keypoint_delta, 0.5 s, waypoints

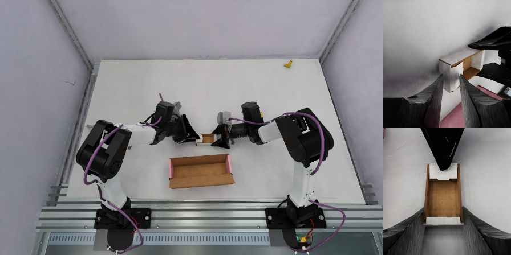R 53 928 477, -95 31 1, 1 0 100, 45. L -21 919 484, 67 65 36, 69 -72 0, 21. Camera 946, -3 87 50, 100 4 0

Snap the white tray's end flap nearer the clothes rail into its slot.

R500500500500500506500500493 L512489496484524500469520499
